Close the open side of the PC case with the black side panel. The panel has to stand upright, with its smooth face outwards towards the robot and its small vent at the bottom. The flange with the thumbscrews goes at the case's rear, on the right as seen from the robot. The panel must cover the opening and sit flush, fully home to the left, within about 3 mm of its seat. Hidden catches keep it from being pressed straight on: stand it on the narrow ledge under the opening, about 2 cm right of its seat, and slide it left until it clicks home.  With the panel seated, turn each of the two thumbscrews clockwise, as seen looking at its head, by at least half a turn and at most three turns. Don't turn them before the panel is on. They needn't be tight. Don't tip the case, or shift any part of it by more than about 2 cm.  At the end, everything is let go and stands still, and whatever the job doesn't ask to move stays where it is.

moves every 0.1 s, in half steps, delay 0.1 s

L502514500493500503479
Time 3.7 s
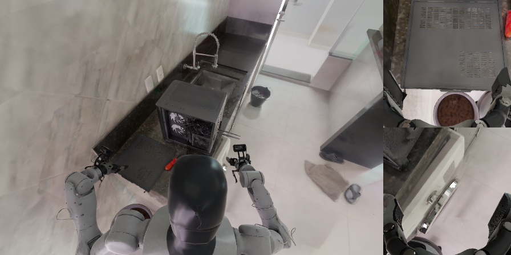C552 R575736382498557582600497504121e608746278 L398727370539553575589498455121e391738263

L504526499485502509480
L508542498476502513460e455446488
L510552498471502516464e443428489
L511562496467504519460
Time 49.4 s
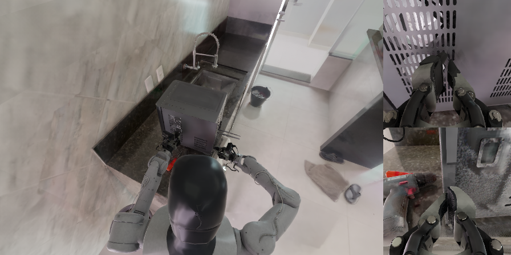C552 R540748406412495548548500588000e616712308 L484725418547492588588498453000e429756294

R494502503 L493500487
R494502503 L493500485
R496502503 L493502485
R494502501 L493502485
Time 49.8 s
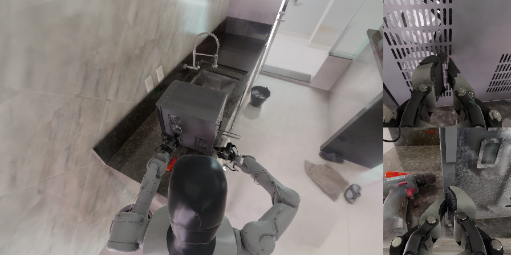C552 R540748406412495548548500588000e616712308 L482725415547492588588498453000e428757291

R492502502 L493500485
R490500502 L495500487
R490500502 L496500491
R490500500 L497500493
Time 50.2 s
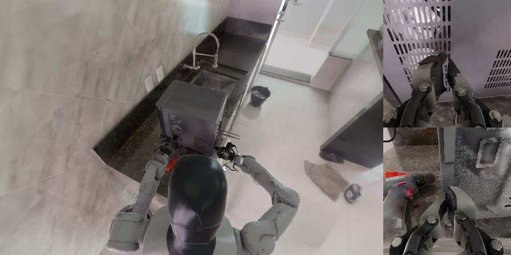C552 R540748407413495548548500588000e616712308 L481725412547492588588498453000e427757289

R488500500 L496500491
R488500500 L496500491
R488500500 L497502494
R486500501e494492509
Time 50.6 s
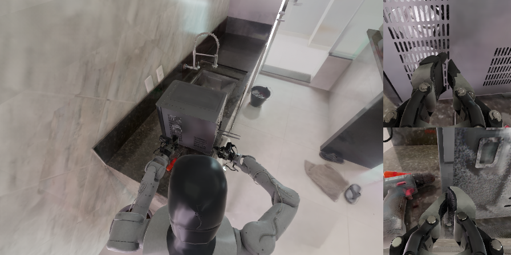C552 R540748407413495548549500587000e616712309 L481725411547492588588498453000e427757287

R486500501e494492511
R484500499
R484498499
R482498500
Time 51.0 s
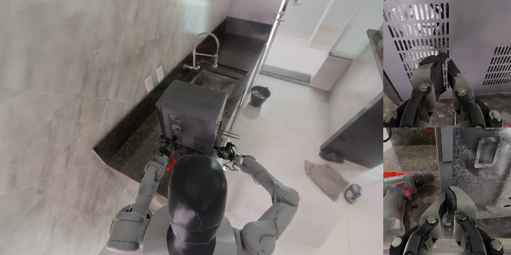C552 R539748407413495549549500587000e615711309 L481725411547492588588498453000e427757287

R484498499
R487500496
R489500498
R489500498
R489500498
R489500498
R489500496
R489500496
R499502494505500495500 L495498487500500500514
R508504490510502490500 L491496473500500500508
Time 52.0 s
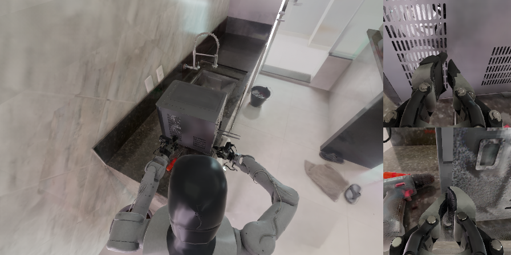C552 R539748408413496549549498587000e616711309 L480725410547491588588498453003e426757285

R521508482515502485514 L484496458500500500514
R537512481517506480509 L480496449500500500508
R537518481517508480521 L479496445498500500516
R530522476517508480515 L479496445498500500512
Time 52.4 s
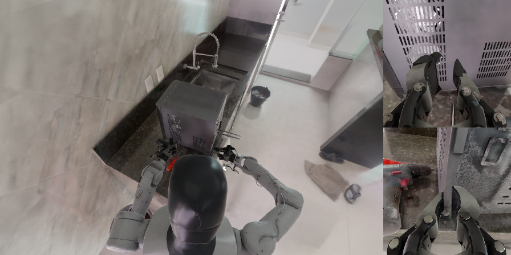C552 R542749405414500551550484585012e618710306 L477723402547491588588498453018e423757278

R517516482548502466516 L480496449500500500516
R511510492578496450508 L482498450498500500511
R504504497549496470500 L490500469498500500506
R504502497551498470500e501508494 L496502491
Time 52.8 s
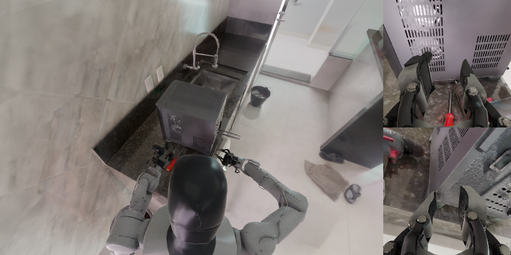C552 R545750402414502552540440569030e621709303 L473722391547491588588497453036e420756269

R504504499578496452500e501508494
R504504497588494448500
R504504499589496446500
R502520500560498462500
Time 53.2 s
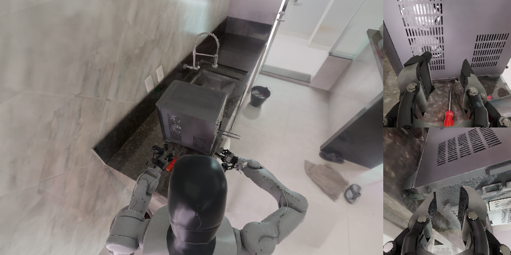C552 R545749402414502551507401516030e621710303 L473722391546491588588497453036e420756268

R500530498533496479500
R502528500514498489500
R504528499512500489500
R502526498518500488500
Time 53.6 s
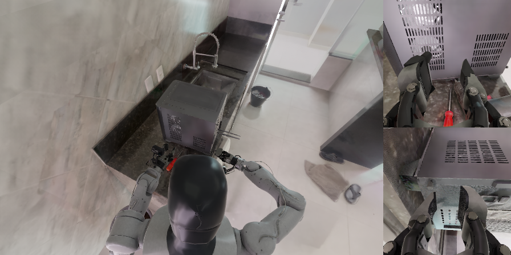C552 R545752402413502550496400497030e620710304 L473722391547492588588497453036e420756268

R502530498514500489500
R502524498507500493500
R504518499507500495500
R504518497509500494500
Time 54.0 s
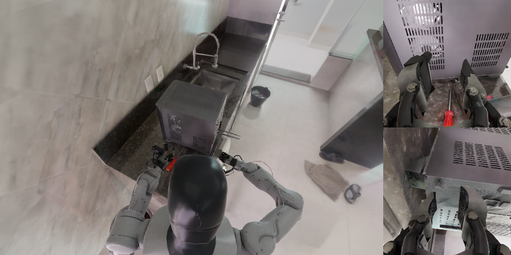C552 R544755402413503550491401489030e619712305 L473722391547492588588497453036e420756268

R504520497507500495500
R502520498507500493500
R502520500509500492500
R502516498507498495500e497516496
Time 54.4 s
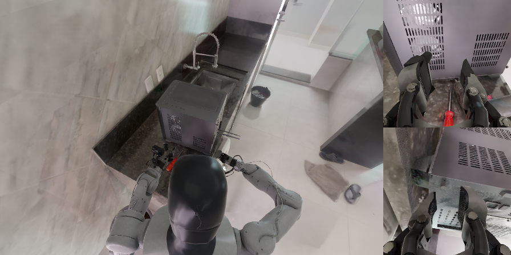C552 R544757401413503550486403481030e618713305 L473722391547492588588497453036e420756268

R504512497e499514494
R504508499
R504508499
R504506499
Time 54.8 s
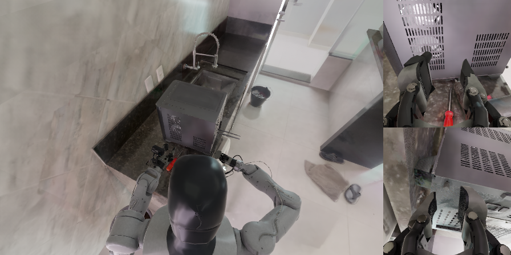C552 R544758401413503549486403480030e618714305 L473722391547492588588497453036e420756268

R502506498
R502504500
hold
hold
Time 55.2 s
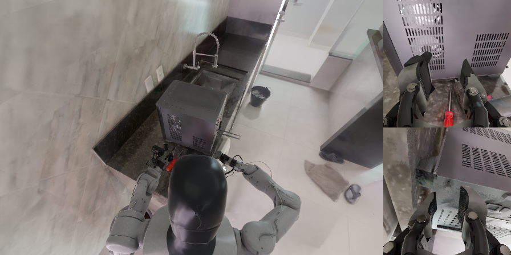C552 R544759401413503549485403480030e617714305 L473722391547492588588497453036e420756268

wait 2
R494500503
R489500508
R486500513
R486500513500502500500
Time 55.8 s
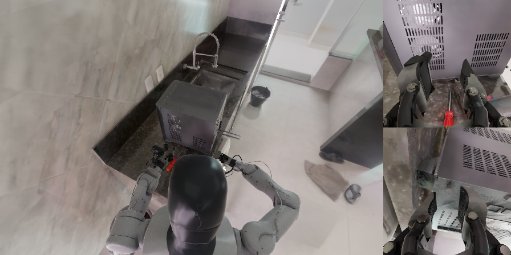C552 R543759402413504549485403481030e617715306 L473722391547492588588497453036e420756268

R486498513
R489498506
R489498508
R492498510
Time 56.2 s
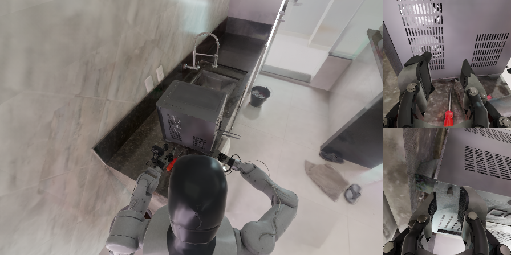C552 R541760404413504550485403481030e615715307 L473722391547492588588497453036e420756268

R490496510500502502500
R490496510
R493498507
hold
